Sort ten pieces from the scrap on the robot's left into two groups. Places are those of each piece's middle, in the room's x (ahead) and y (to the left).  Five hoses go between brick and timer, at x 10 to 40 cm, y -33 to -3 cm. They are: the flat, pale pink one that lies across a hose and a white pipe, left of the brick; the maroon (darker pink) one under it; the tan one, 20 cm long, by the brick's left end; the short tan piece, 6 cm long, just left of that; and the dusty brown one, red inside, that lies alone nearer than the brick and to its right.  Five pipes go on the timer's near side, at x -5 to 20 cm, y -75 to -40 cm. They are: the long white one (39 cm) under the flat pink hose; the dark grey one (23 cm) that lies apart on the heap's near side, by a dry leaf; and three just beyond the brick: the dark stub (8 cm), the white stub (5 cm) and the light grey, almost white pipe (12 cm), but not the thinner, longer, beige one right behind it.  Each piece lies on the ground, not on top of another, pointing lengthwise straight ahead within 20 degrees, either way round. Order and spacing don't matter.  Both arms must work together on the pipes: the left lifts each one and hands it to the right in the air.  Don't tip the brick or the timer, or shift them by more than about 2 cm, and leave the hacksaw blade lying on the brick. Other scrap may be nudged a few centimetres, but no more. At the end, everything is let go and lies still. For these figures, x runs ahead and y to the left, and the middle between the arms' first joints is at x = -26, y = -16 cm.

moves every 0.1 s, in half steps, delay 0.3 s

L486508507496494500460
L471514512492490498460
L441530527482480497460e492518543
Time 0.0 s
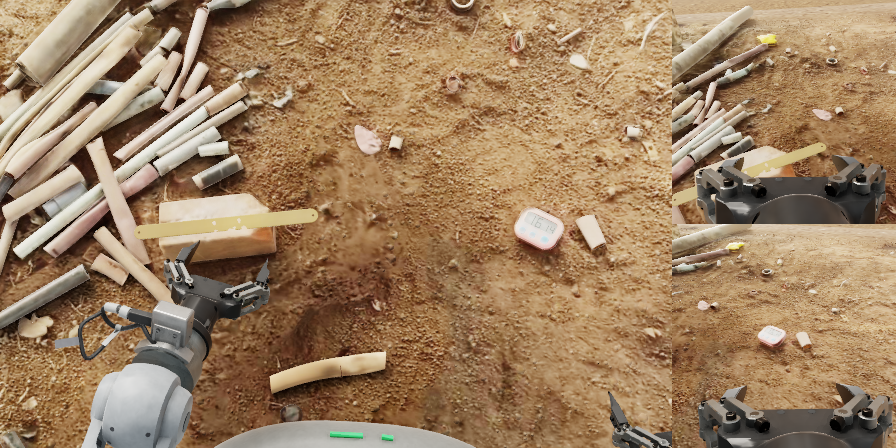C571 R601761283490562577599500513097e571685145 L467759328521560577597500474097e428703184

L416544537474470500477e490526565
L391550552468464500489
L381558555464458498500
L357572556456456503500e346460675
L347580559452452503500e390462681
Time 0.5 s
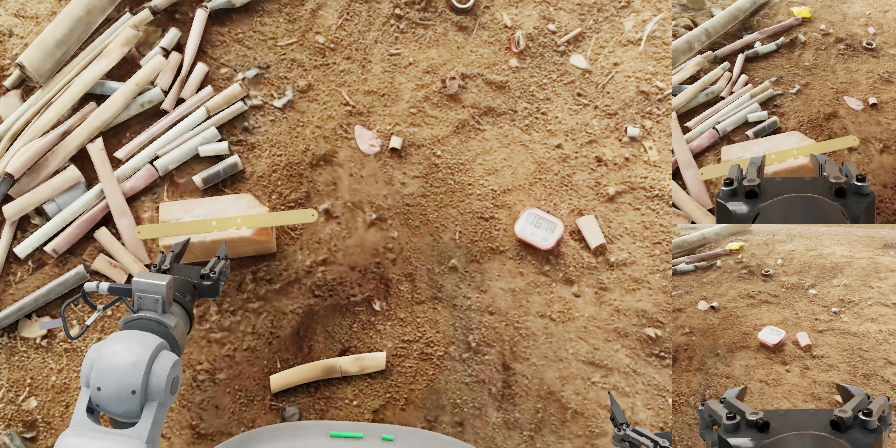C571 R601761283490562577599500513097e571685145 L454765334510570571599495491048e425705194

L345584559454452503500e438468668
L357582558460456502500e477476650
L400578540472468502500
L432572528480478501500
L467556512488488501500e501488552
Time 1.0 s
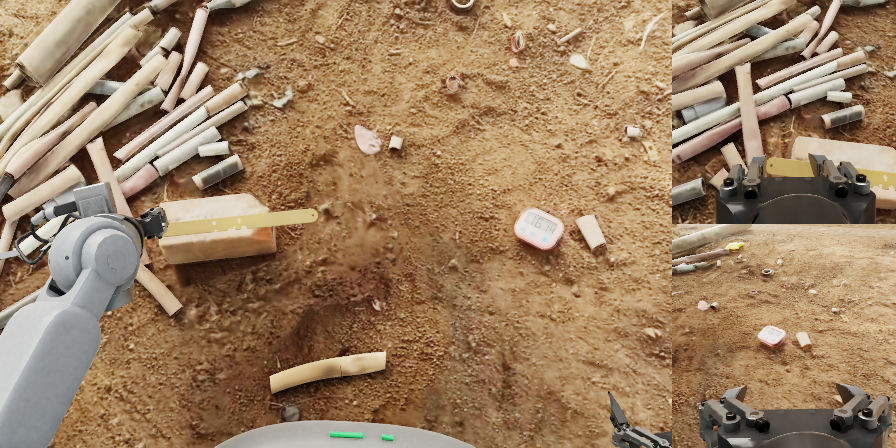C571 R601761283490562577599500513097e571685145 L425781349491590544596495529047e402700229

L482536507496496500500e486480535
L490518499
L494508496
hold
hold
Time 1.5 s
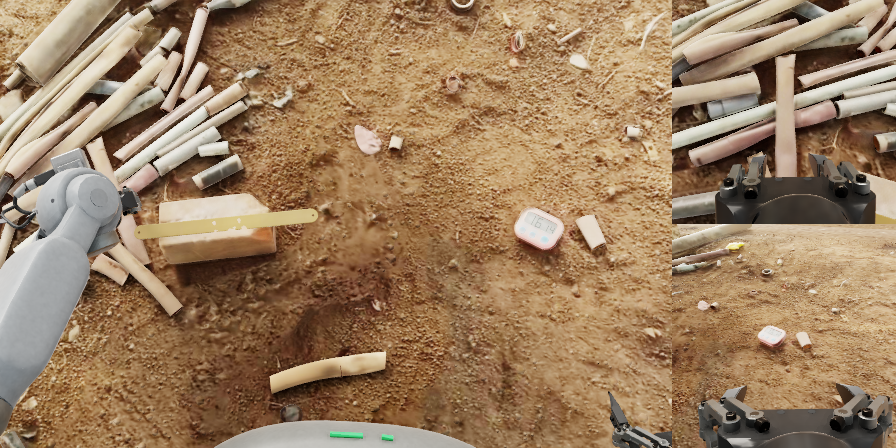C571 R601761283490562577599500513097e571685145 L413794355486594532591500541047e402697245

L496512506
L497526510
L495542514
L497554516e505486544
L493552514e501482546
L484544509
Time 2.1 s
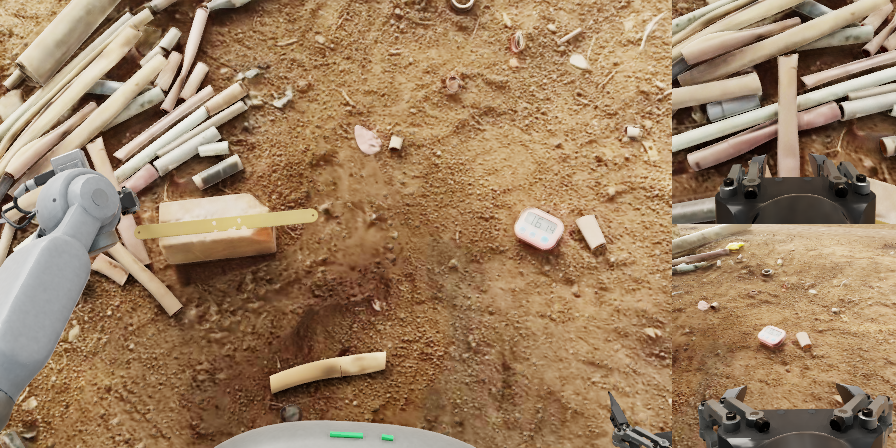C571 R601761283490562577599500513097e571685145 L413798356486594532591500541047e403697248

L486530505
L496522502
L500510504500502500460e495488518
L500506502500502500460e489484517
L496500500498502502463
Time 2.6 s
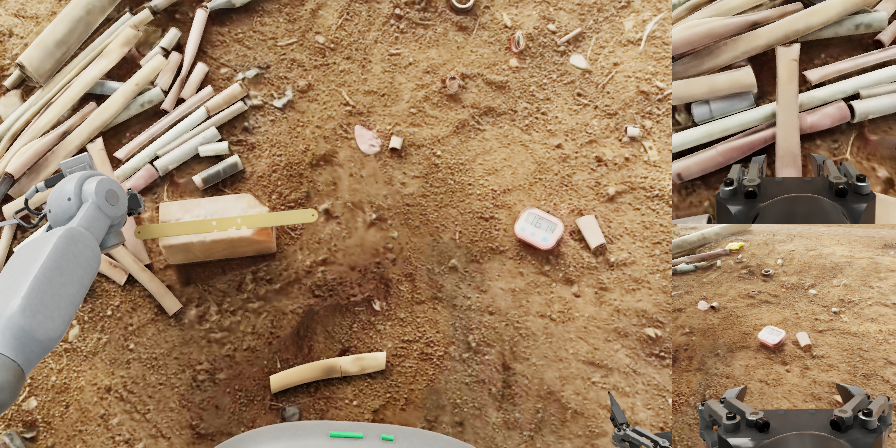C571 R601761283490562577599500513097e571685145 L411808359486594531591500542047e405695256

L496500500498500502472
L500500500500500500472
L502502500500500500472
hold
hold
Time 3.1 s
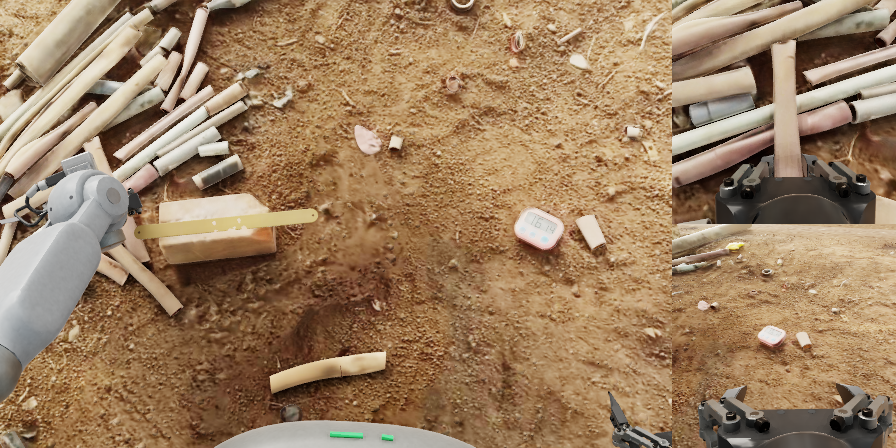C571 R601761283490562577599500513097e571685145 L411808360486594531591500541028e404693258

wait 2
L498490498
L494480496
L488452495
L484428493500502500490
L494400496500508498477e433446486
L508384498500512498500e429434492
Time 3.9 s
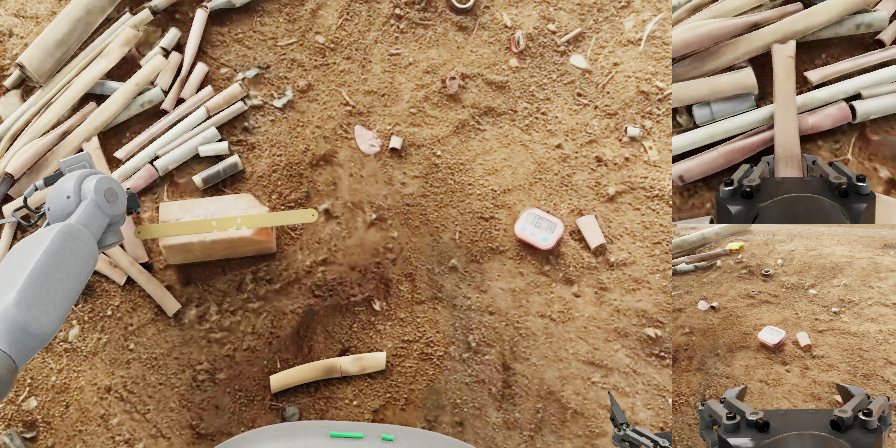C571 R601761283490562577599500513097e571685145 L410806359485594531591501541025e402692257

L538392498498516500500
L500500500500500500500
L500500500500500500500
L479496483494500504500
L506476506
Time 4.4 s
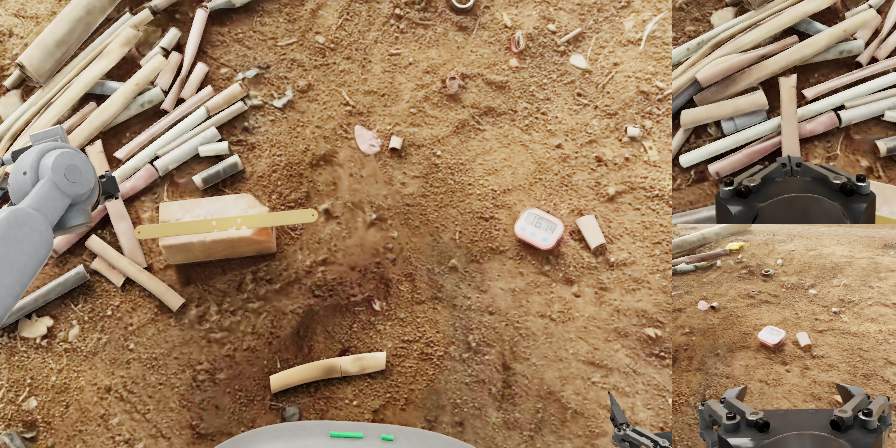C571 R601761283490562577599500513097e571685145 L411785358488594531593500536000e389682254

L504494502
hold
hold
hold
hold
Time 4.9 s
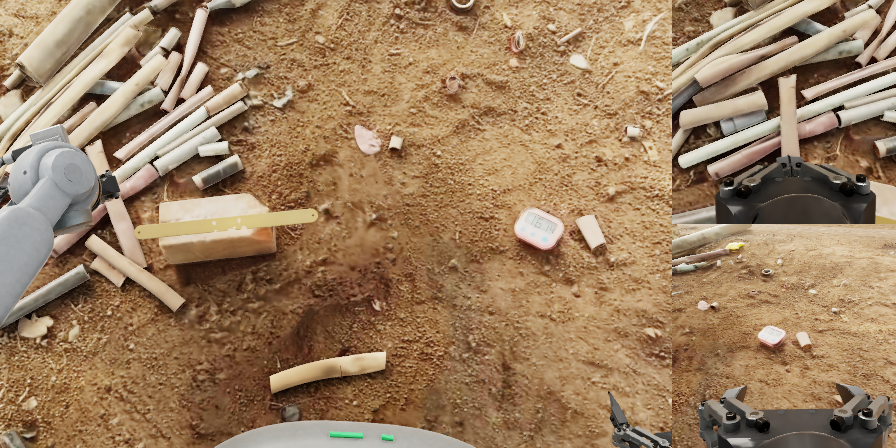C571 R601761283490562577599500513097e571685145 L409785357487595529593502536000e390682254

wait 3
L500512500502498500540
L502522500502498498540
L504542498502498496540
L504556498504498496521e505500512
L504566494504498496508e507500514
L500564494504498498500
L496556502
L502552502502498498500
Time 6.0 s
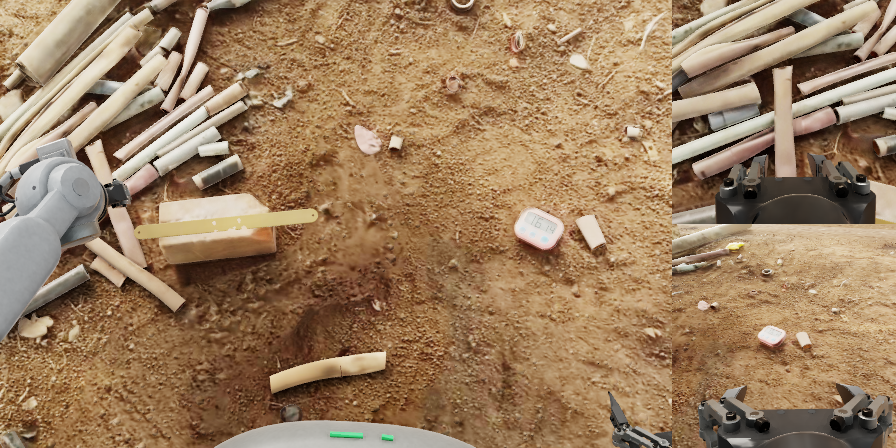C571 R601761283490562577599500513097e571685145 L411793357490594532593497537045e391683254

L494542508
L491536511
L493524510e513498523
L496516506e505494520
L494506504500500502460
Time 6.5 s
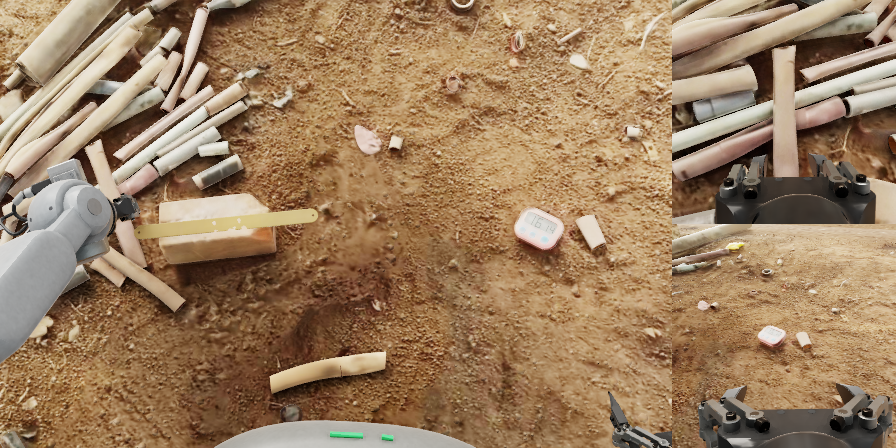C571 R601761283490562577599500513097e571685145 L411805357492594534592494538045e395686256

L494504504500500500460
L498502504500500500464
L500500502500500500472
L504500500500500500472
L502500502500500500472
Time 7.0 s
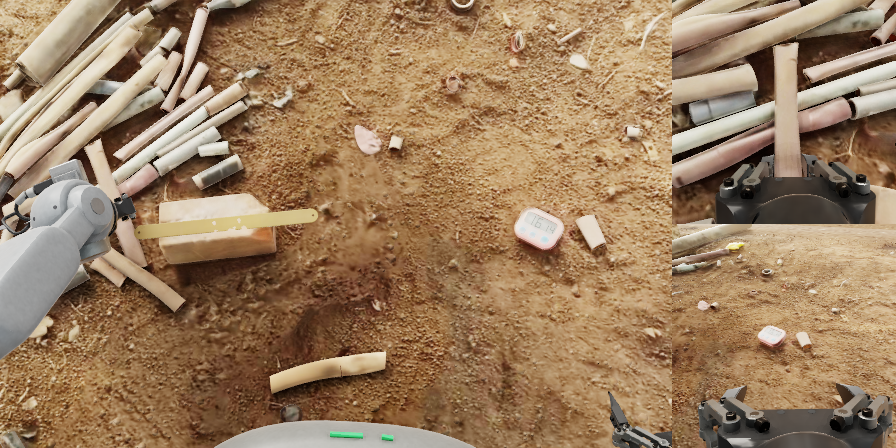C571 R601761283490562577599500513097e571685145 L411808359492594534592495538028e397686259

L502500502
hold
L500494504
L496486508
L491464517
L485446523
L487418525502504500490
L493398520500508500490
L511390515500510498490e454440499
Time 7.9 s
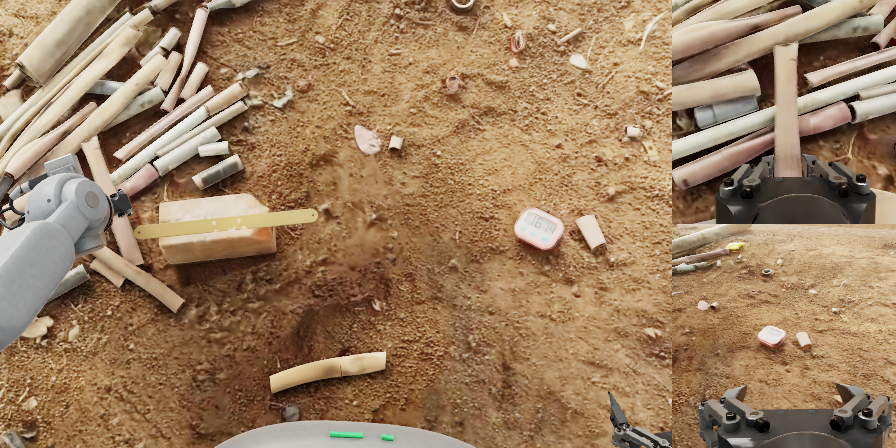C571 R601761283490562577599500513097e571685145 L409804360491594533592495538028e395684260

L533392510500512498490e458442502
L570422494498516500490
L597446488498516498490
L629474481496516496490
L641488482498514498490
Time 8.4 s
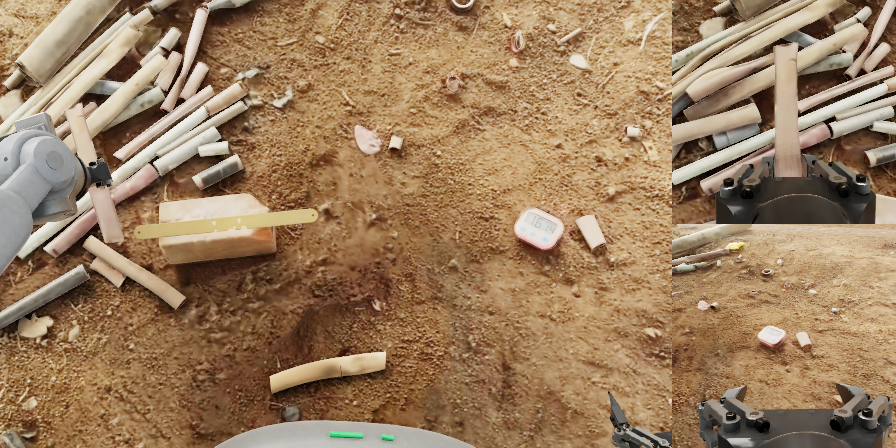C571 R601761283490562577599500513097e571685145 L410781362493594532595496532028e386674259

L655498479498514498490e536522536
L651498477498514498490e540520540
L643494480498514498490
L645496478496514498490
L645496478496514498490
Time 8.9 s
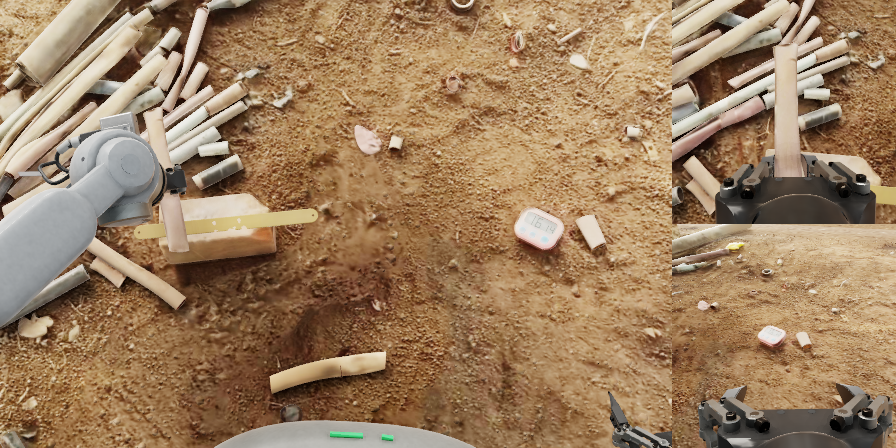C571 R601761283490562577599500513097e571685145 L441776356498596529598496521028e391677264

L645496480498514498490
L639508478498512498490
L637518478496512498490e579522544
L625540481496512500490e585520541
L617554485498512500490
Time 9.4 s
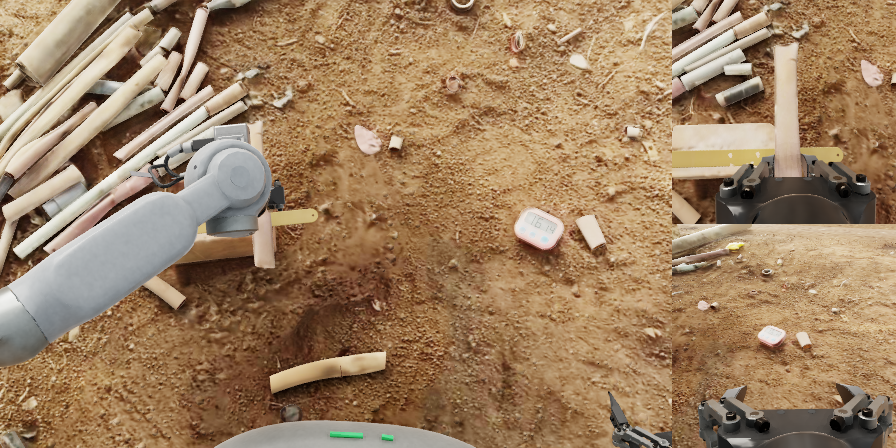C571 R601761283490562577599500513097e571685145 L477776350502597526599496510028e406684272

L611570482496512502490
L609576482496512502490
L603578486496510502490
L595580486496510502490
L574574492498508502490e595500515
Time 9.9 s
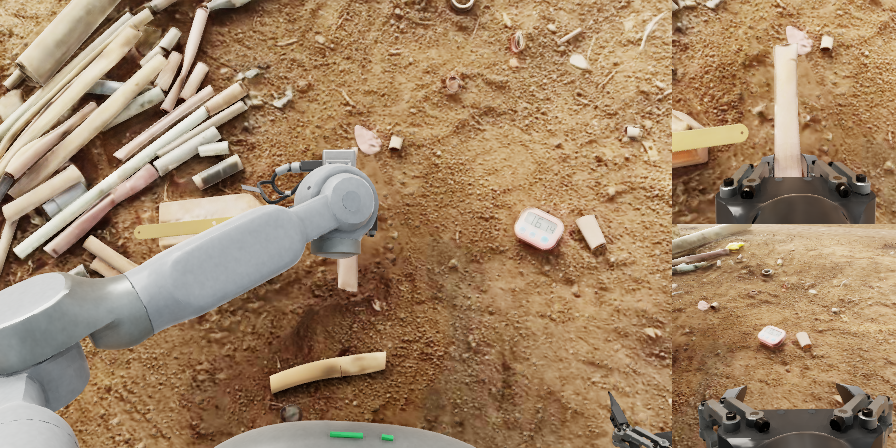C571 R601761283490562577599500513097e571685145 L509788344506597523600494498028e428691280

L552568493498506502490e581494513
L520552503
L506540506
L498524508
L496514504
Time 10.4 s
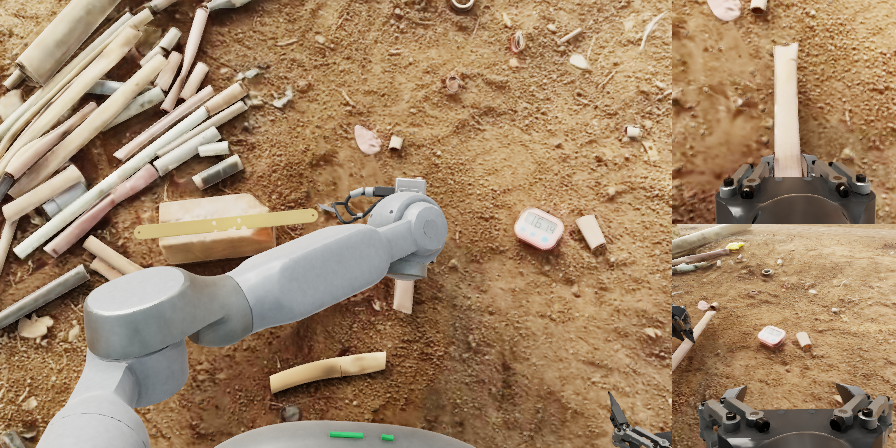C571 R601761283490562577599500513097e571685145 L531805340508598519599494490028e451693283

L498508502500500502514e505488512
L500504502500500500514e505486514
L502498506502502500512
L500500504502500500505
L498500504
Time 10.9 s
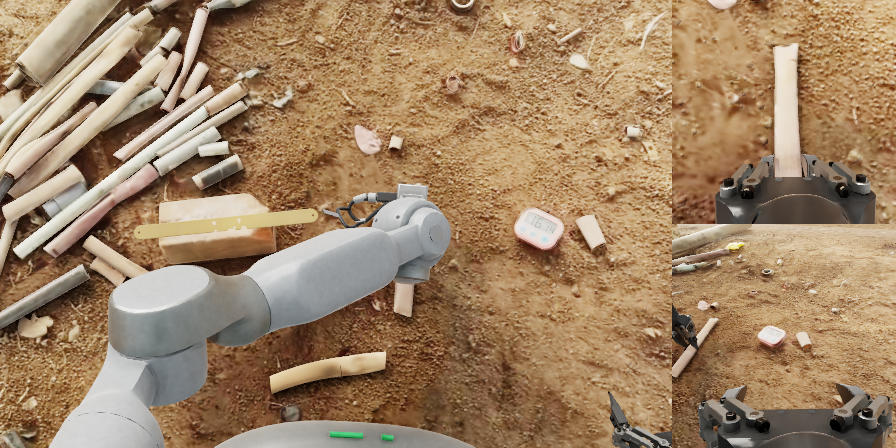C571 R601761283490562577599500513097e571685145 L531810340507598519599494490033e456693283

L500498504
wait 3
L498486500
L498474496
L493456484502510498500
L488442473504518496500
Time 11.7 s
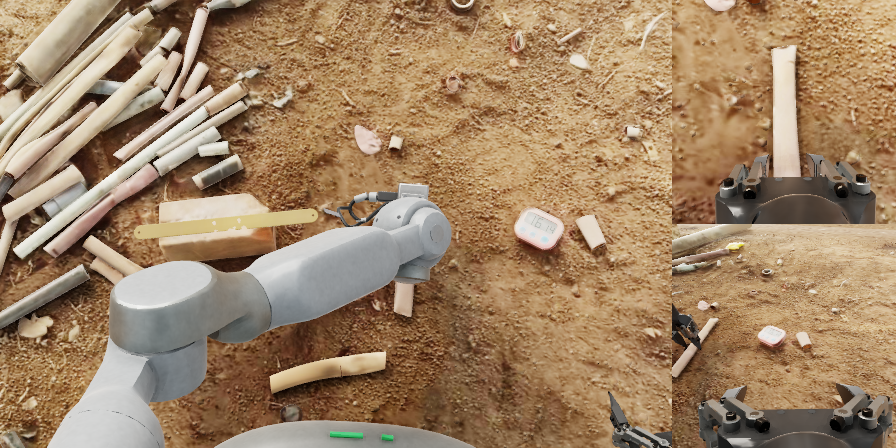C571 R601761283490562577599500513097e571685145 L531810340507598519599495490041e455692284

L471442452506534496500
L464446434508548494500e385460513
L449466417510560493500e376448511
L441480409512568493500
L434494398510570495500
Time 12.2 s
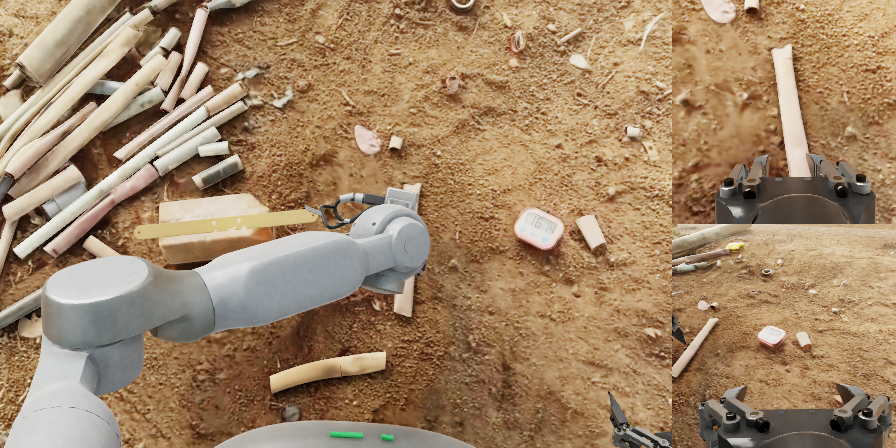C571 R601761283490562577599500513097e571685145 L525799333512597521596494474041e438689285

L432496398510568495500
L430498402510568493500e422430503
L428500402510568493500e434428502
L435508416510560497500
L447516423508552498500
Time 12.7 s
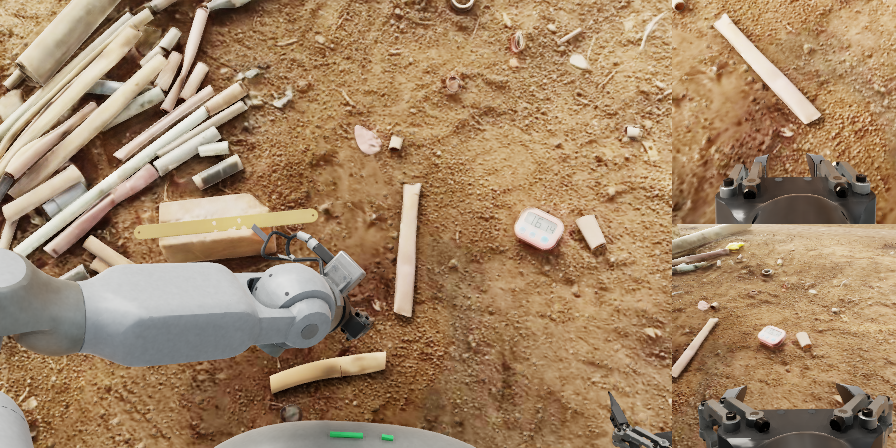C571 R601761283490562577599500513097e571685145 L507795309532593518560495420041e410674285

L471522446504538498500
L478528465502526500500
L495524490504512498500
L500520500
L502512502
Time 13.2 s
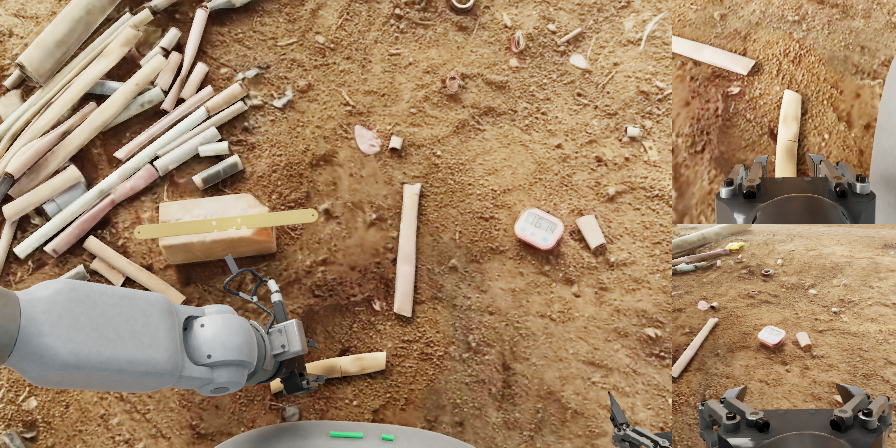C571 R601761283490562577599500513097e571685145 L495799292540591509524499403041e401665285

L502506502
hold
hold
hold
hold
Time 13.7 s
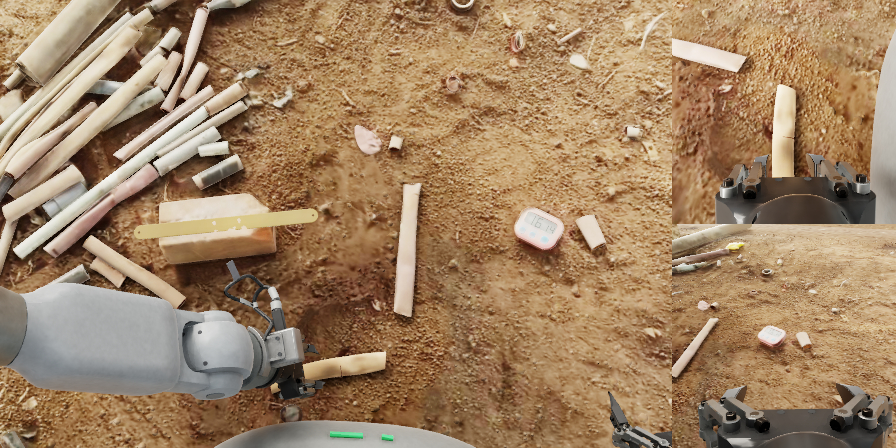C571 R601761283490562577599500513097e571685145 L495802292541591509521500402041e403666285

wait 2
L500510502
L498520504
L500534506
L502544508
L506542506
L506536508
L508524506
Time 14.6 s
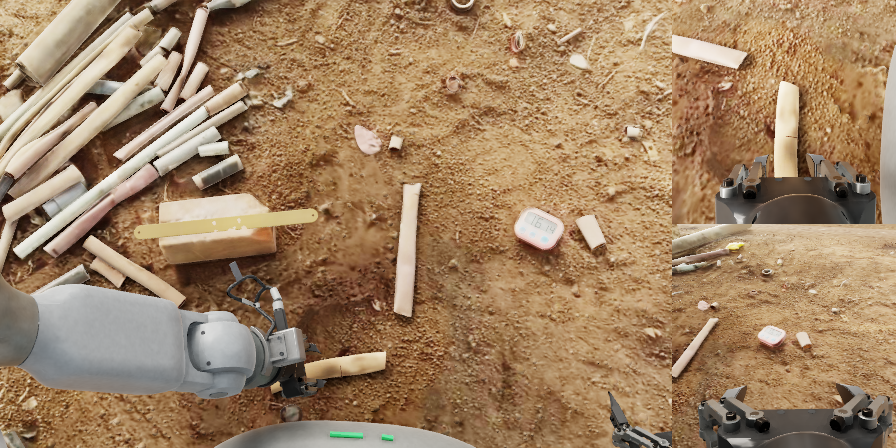C571 R601761283490562577599500513097e571685145 L496807292541591509521500402041e405669285

L506516506
L502508504498500502460
L500502502498500500460
L500500500500500500469e496504494
L498500500500500500472
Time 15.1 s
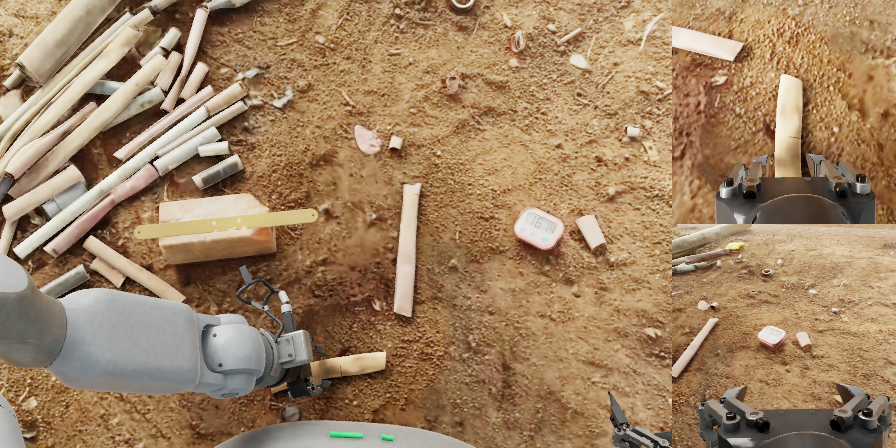C571 R601761283490562577599500513097e571685145 L498813294540591509520500402036e410674286

L498500500500498500472
L498500500500498500472
L496502498
L496502498
hold
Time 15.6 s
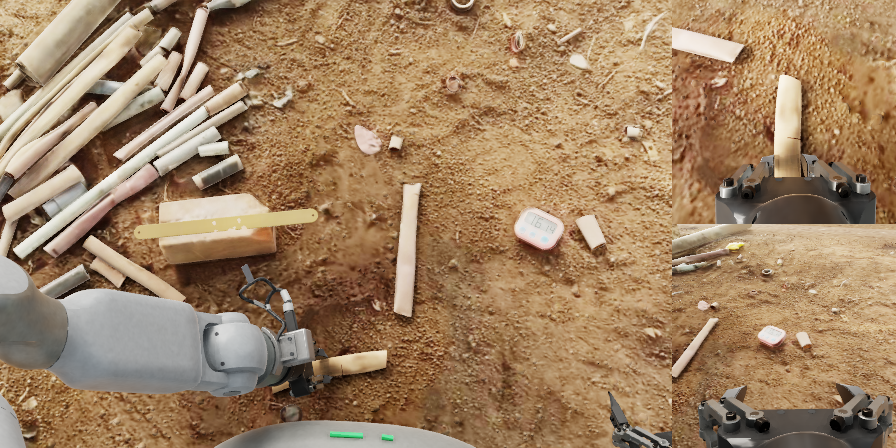C571 R601761283490562577599500513097e571685145 L498813294541591509520500402028e410674285

hold
L504494500
L510486503
L529470508
L543458516500494498490
L561456522500480498490
L568460524500470498490
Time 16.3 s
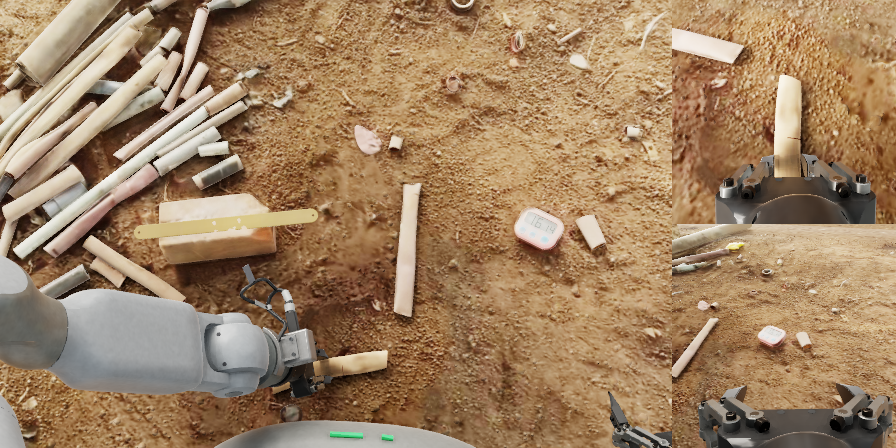C571 R601761283490562577599500513097e571685145 L499812294540591509521500402028e410675285

L576470528500456496490
L572484532500442496490
L570492534500436498490
L566494540500434498490
L567494546500432498490
